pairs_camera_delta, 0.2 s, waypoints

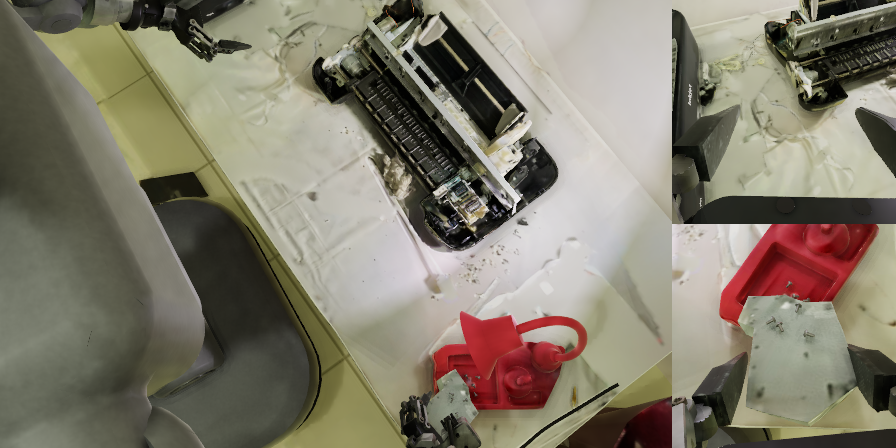R 172 300 996, 36 -20 91, 66 74 -10, 75. L -150 -326 1012, 79 -7 61, 24 95 -19, 88. Camera 1103, 0 -22 -98

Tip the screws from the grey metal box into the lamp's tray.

R: position x=+3 y=-4 z=-4 rotation rx=-2.0 ry=-2.3 rz=+0.5 grip=-42
